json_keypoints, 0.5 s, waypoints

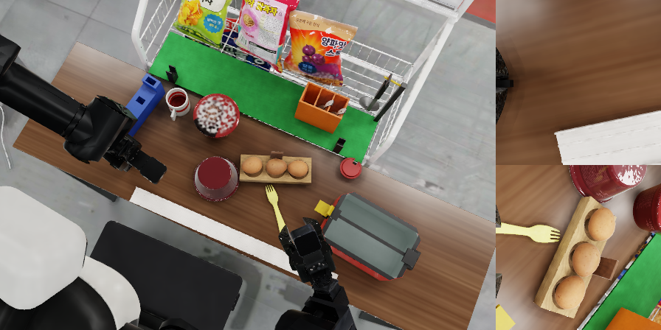R 338 -340 123, 53 41 -75, 71 -70 12, 41. L 335 120 31, 2 8 -100, -98 22 -1, 6. Camera 175 -279 1249, 22 9 -97, 39 -92 0
{"right": {"points": [274.6, -388.2, 213.0, 316.2, -318.3, 119.6, 359.7, -361.0, 127.2]}, "left": {"points": [332.5, 110.3, 150.5, 322.4, 123.0, 30.8, 348.2, 117.2, 31.0]}}

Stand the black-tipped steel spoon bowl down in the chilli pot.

{"right": {"points": [248.6, -397.1, 204.7, 290.5, -322.4, 115.2, 332.1, -368.0, 117.9]}, "left": {"points": [329.0, 112.9, 147.4, 321.0, 125.4, 27.9, 340.5, 121.1, 27.9]}}
